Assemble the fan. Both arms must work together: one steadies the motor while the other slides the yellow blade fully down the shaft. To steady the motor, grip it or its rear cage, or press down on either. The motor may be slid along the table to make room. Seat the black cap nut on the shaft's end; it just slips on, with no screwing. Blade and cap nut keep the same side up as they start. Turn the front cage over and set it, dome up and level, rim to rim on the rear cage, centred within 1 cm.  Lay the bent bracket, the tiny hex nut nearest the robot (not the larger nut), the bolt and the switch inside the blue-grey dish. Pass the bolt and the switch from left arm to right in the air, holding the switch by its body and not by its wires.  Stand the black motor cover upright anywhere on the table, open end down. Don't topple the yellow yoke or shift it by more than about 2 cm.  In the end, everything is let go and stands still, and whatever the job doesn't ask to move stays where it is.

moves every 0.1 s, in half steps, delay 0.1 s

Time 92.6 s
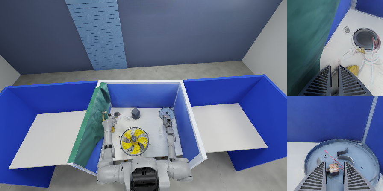C552 R556855450501547588600500499043e536785295 L388856429474588540589505546017e406770315

L500488498
L500488498
L502494500
hold
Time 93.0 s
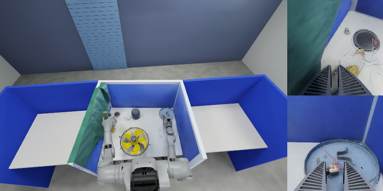C552 R556855450501547588600500499043e536785295 L388855429474588540589505546017e406770315

hold
L500502498
L500504498
L502504498
L502502500
L500502500500500500495
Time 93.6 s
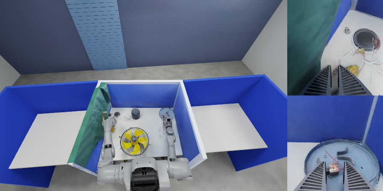C552 R556855450501547588600500499043e536785295 L388855429474588540589505546017e406770315

L500502500500500500495
L500500500502500500495
L500500502502500500495
L500502500500500500495
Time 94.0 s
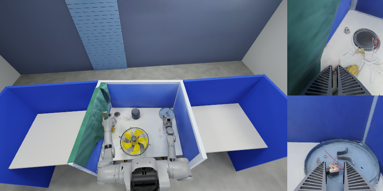C552 R556855450501547588600500499043e536785295 L388856429474588540589505546009e406771315

L500500500500500500495
L500500500500500500495
L500500500500500500495
L500500500500500500507
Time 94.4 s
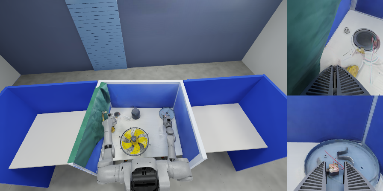C552 R556855450501547588600500499043e536785295 L388856429474588540589505546006e406771315

hold
hold
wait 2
L500490502
L500478504502500500500
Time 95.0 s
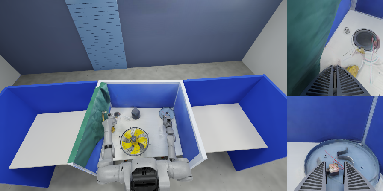C552 R556855450501547588600500499043e536785295 L388855429474588540589505546006e406771315

L503466512508500504500
L507462516512502507500
L506480508508502504500
L498494502
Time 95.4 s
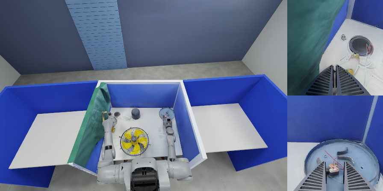C552 R556855450501547588600500499043e536785295 L389849431473585545589505545006e407772313

hold
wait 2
R500480492 L537474524514518503500
R499460484 L576450550528538503500
R497454476 L588444552532546502500
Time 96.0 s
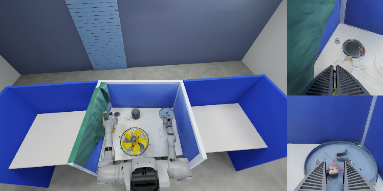C552 R557852449502546589600499498043e536786294 L396845435476581554593502537006e405773310

R493456472 L578444548532544504500
R450444467501486518496 L578444542528538495500
R404430463504472534500 L578446534525534489500
R396422459506468540494 L579448522519524477500
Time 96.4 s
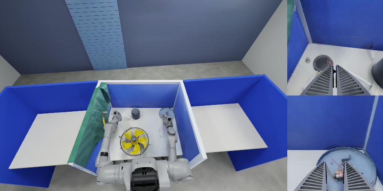C552 R550840445492545589600508505041e536787287 L415834445498567574600495507006e397772303

R400422459506468540495 L584452512512516465500
R400428461506468538494 L584454498504506452500
R398432465506470536495 L587456488497502442500
R395442469506472534495 L593464477491498435500
